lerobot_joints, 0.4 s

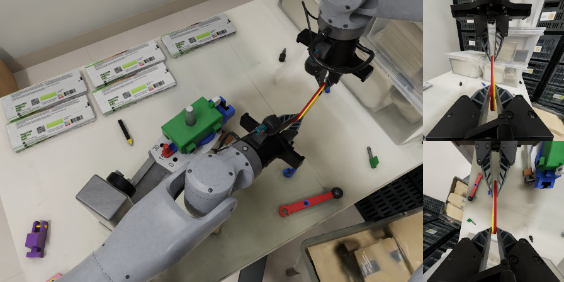R joints 58 -50 -85 -93 40 -8 63, 384 -365 238, -6 -5 -100, 95 29 -8, 8. L joints 44 -80 -10 -89 -51 13 2, 360 -299 189, 27 -94 -23, -95 -29 7, 8. Camera 117 23 809, 41 -21 -89, -47 -89 0
{"right_j1.pos": 57.8, "right_j2.pos": -50.2, "right_j3.pos": -84.8, "right_j4.pos": -93.3, "right_j5.pos": 40.5, "right_j6.pos": -7.9, "right_j7.pos": 62.8, "right_grip.pos": 9, "left_j1.pos": 44.5, "left_j2.pos": -79.6, "left_j3.pos": -9.9, "left_j4.pos": -89.5, "left_j5.pos": -51.1, "left_j6.pos": 12.7, "left_j7.pos": 1.9, "left_grip.pos": 9}

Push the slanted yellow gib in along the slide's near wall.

{"right_j1.pos": 57.7, "right_j2.pos": -50.2, "right_j3.pos": -84.7, "right_j4.pos": -93.3, "right_j5.pos": 40.5, "right_j6.pos": -7.9, "right_j7.pos": 62.9, "right_grip.pos": 0, "left_j1.pos": 44.4, "left_j2.pos": -79.5, "left_j3.pos": -10.0, "left_j4.pos": -89.5, "left_j5.pos": -51.5, "left_j6.pos": 12.9, "left_j7.pos": 1.9, "left_grip.pos": 23}
